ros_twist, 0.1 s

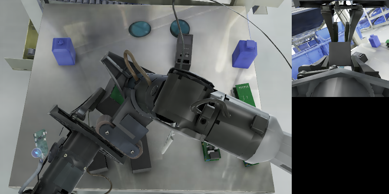R 236 41 222, 49 30 -82, -45 -72 -53, 14. L 217 80 186, 88 -48 -1, -41 -75 -52, 40. Camera -4 20 712, 41 -1 -91, 1 -100 2

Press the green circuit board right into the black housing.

right_twist: {linear: {x: -0.001, y: 0.004, z: -0.005}, angular: {x: 0.00, y: -0.04, z: 0.01}}
right_gripper: {position: 0.000}
left_twist: {linear: {x: 0.000, y: 0.000, z: 0.000}, angular: {x: 0.00, y: 0.00, z: 0.00}}
left_gripper: {position: 0.000}
